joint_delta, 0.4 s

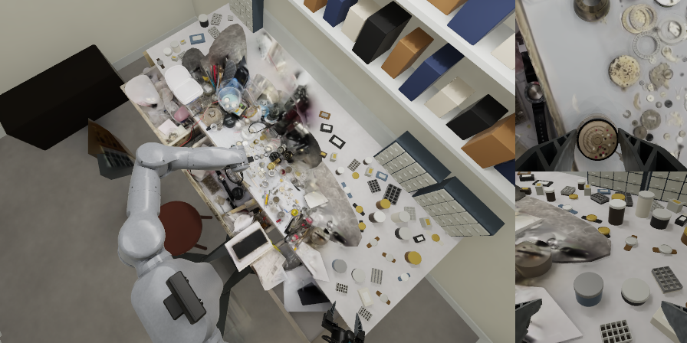R joints -13 21 -19 -112 69 -1 17, 371 -393 204, 78 32 -54, 40 -92 4, 82. L joints 33 -31 -8 -88 -156 -14 71, 416 341 41, 8 20 -98, 94 -35 1, 29. Camera 262 -3 1187, 17 22 -96, 79 -61 0

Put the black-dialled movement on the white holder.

L506492503511501502493496
